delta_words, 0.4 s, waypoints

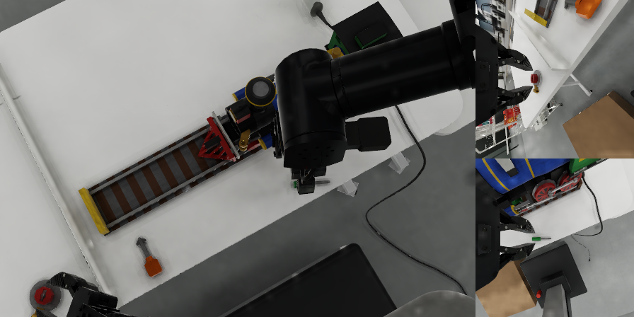R 117 1039 192, 7 99 -9, 10 -10 -99, 29. L -331 1060 -25, -68 71 18, -29 -3 -96, 45. Camera 1101, 0 98 21, 100 0 0

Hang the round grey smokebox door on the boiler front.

R right 0 tipaway 0 open 2 L left 19 down 16 away 5 tipaway 0 open 1
